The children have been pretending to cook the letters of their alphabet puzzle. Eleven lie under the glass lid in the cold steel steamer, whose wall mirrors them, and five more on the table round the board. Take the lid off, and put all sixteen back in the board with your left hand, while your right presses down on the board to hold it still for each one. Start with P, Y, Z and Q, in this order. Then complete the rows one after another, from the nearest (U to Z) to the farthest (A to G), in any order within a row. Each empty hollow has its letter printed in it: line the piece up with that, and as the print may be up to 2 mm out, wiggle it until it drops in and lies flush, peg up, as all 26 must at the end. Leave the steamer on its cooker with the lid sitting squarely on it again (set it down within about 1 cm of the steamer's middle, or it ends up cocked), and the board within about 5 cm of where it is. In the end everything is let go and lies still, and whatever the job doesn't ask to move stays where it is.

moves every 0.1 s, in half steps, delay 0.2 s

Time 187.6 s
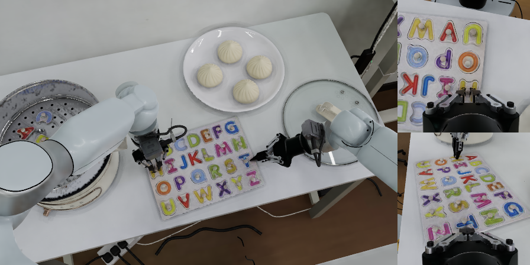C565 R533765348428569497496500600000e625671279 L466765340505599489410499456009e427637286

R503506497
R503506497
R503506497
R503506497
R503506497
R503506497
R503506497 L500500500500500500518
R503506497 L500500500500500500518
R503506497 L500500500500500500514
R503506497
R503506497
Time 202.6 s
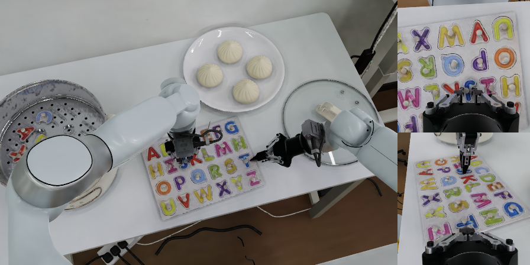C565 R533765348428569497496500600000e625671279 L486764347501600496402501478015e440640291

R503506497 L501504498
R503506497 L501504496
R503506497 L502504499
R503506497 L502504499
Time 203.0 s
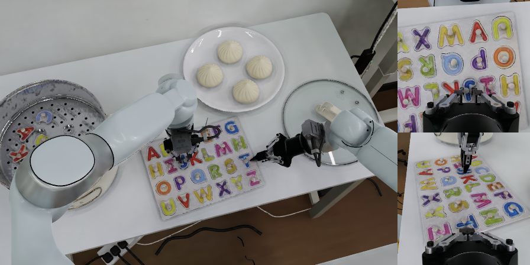C565 R533765348428569497496500600000e625671279 L486764347503600493402501478015e440641291

R503506497 L502504499
R503506497
R503506497 L501502498
R503506497 L500502500
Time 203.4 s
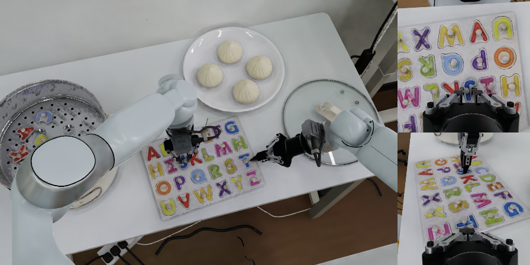C565 R533765348428569497496500600000e625671279 L486765347503600493402501478015e441642291

R503506497 L501502502
R503506497 L499502502
R503506497 L498502499
R503506497 L498502499501502502490
R503506497 L502502501503502503490
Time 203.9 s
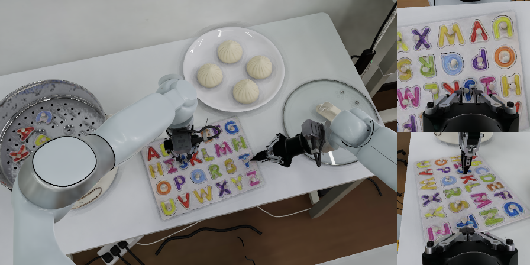C565 R533765348428569497496500600000e625671279 L486765348503600493402502478015e441642291

R503506497 L500502500505500504490
R503506497 L497502497
R503506497 L499504498506500502490
R503506497 L501504498505500504490
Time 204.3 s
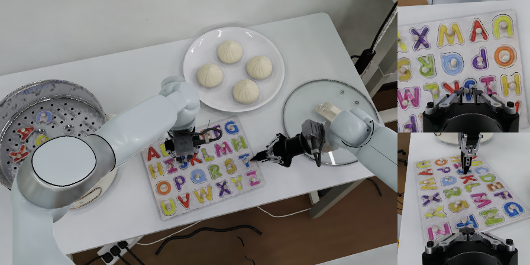C565 R533765348428569497496500600000e625671279 L486765348501600495402500479015e441641291

R503506497 L501504498
R503506497 L499504498
R503506497 L499504498
R503506497 L499504498
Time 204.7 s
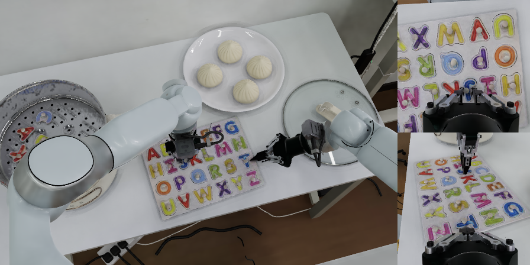C565 R533765348428569497496500600000e625671279 L486765348500600498402499479015e440641291

R503506497 L499504498
R503506497 L499504498
R503506497 L499504498
R503506497 L499504498
R503506497 L499504498
R503506497 L499504498
R503506497 L499504498
R503506497 L499504498
R503506497 L499504498
R503506497 L500500500
R503506497 L500498500
R503506497 L500496500
R503506497 L500496500
R503506497 L500496500
R503506497 L500496500
R503506497 L500494500496500499490
R503506497 L498496499495500496490
R503506497 L499496502495500496490
R503506497 L502498499493502496490
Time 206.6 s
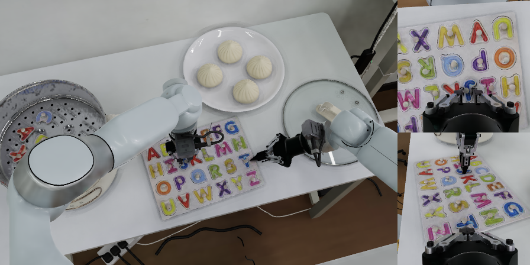C565 R533765348428569497496500600000e625671279 L486764347500600496402499479015e440640291

R503506497
R503506497
R503506497
R503506497 L503502497
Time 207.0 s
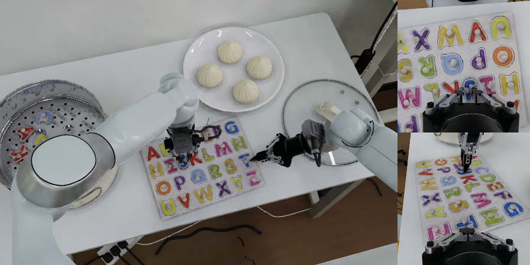C565 R533765348428569497496500600000e625671279 L486764348502600493402501480015e441641291

R503506497
R503506497
R503506497
R503506497
R503506497
R503506497
R503506497
R503506497
R503506497
R503506497
R503506497 L500500500499500502490
R503506497
R503506497 L502504501
R503506497 L498504501
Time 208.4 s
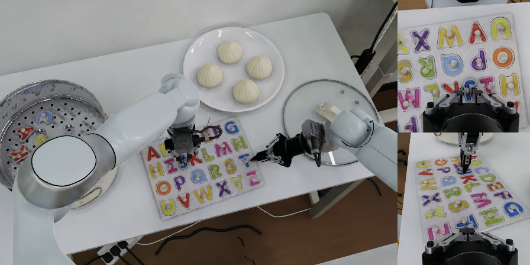C565 R533765348428569497496500600000e625671279 L486764347502600492402500480015e441642291

R503506497
R503506497
R503506497 L499502502
R503506497
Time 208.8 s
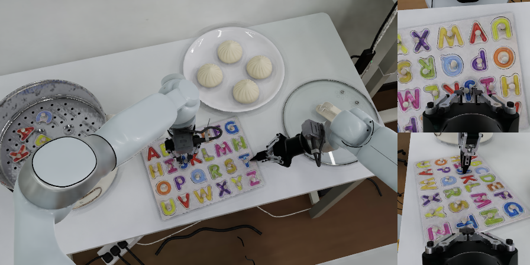C565 R533765348428569497496500600000e625671279 L486764347502600492402500480015e441643291

R503506497
R503506497 L498502501
R503506497 L496502501
R503506497 L499502502
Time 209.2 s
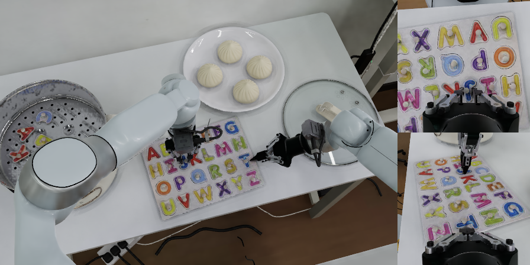C565 R533765348428569497496500600000e625671279 L486765347502600492402500480015e441643291

R503506497 L501500502
R503506497 L499502502502500501490
R503506497 L496502499503500503490
R503506497 L501502498503500503490
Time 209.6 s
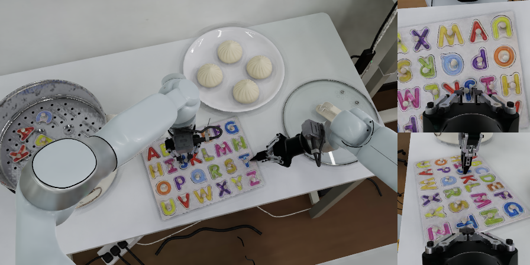C565 R533765348428569497496500600000e625671279 L486765348501600492402500480015e441644290

R503506497 L502502501505500504490
R503506497 L500502500505500504490
R503506497 L501504498506500502490
R503506497
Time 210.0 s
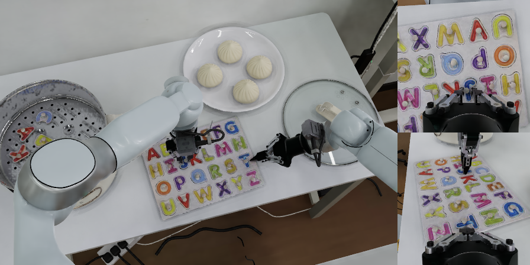C565 R533765348428569497496500600000e625671279 L486765348499600495402498480015e441644290

R503506497
R503506497
R503506497
R503506497
